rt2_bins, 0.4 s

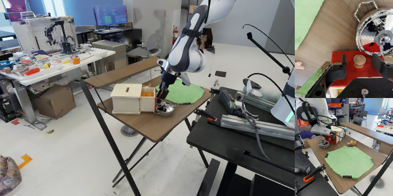R 569 140 58, 29 19 -94, -53 85 0, 53. Camera 146 845 529, 50 -71 -50, -82 -58 0

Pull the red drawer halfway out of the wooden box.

0 116 121 187 128 128 128 0
